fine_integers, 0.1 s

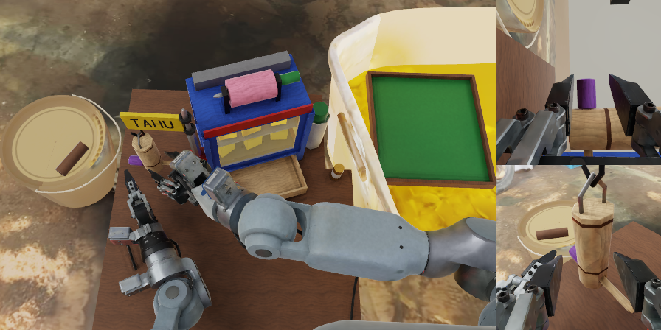R 442 270 163, 54 73 -42, 81 -59 0, 48. L 437 350 89, 89 46 -2, 3 -1 100, 31. Camera 94 79 969, 40 1 -92, 4 -100 0
44154,27049,16321,-20495,-10389,-13144,4787,43688,35033,8867,9787,15616,15562,3071

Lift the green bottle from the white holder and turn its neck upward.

42570,22676,17209,-20663,-11390,-12283,4945,42121,33844,9192,10074,15340,14723,6534
